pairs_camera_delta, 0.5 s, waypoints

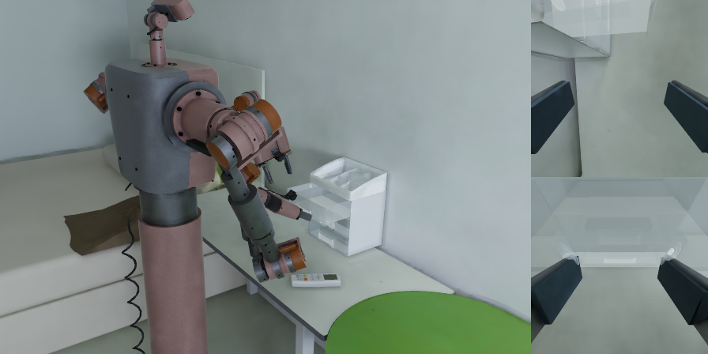R 119 119 1677, 72 31 62, 55 29 -78, 66. L 51 -6 1807, 32 92 24, -80 40 -44, 78. Camera 837, 0 -94 -34

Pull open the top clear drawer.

R: position x=-17 y=+5 z=-11 rotation rx=+0.0 ry=-0.3 rz=-0.2 grip=-14 | L: position x=+0 y=+0 z=+0 grip=-1
